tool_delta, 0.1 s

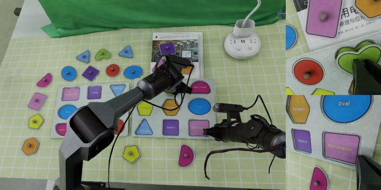R 144 814 218, -38 88 27, 92 39 4, 1. L 10 773 377, 2 96 30, 92 9 -37, 12. Camera 837, -11 90 41, 99 12 0

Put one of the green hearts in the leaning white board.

R499502501499499500501 L509497496500503498496
